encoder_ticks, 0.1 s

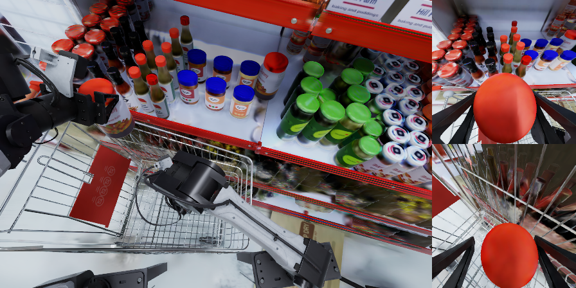R joints 51 168 75 52 26 18, 368 108 -209, 77 25 -59, 34 -94 5, 97. L joints 7 81 54 -9 26 17, 412 205 203, 78 -35 -52, -41 -91 1, 82. Camera 61 -9 583, 45 -11 -88, -12 -99 6
2632,3957,2900,2637,2344,2248,97,2128,2970,2662,1949,2346,2239,82

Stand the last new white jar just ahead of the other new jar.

2628,3965,2900,2601,2366,2249,98,2128,2970,2662,1949,2346,2239,41
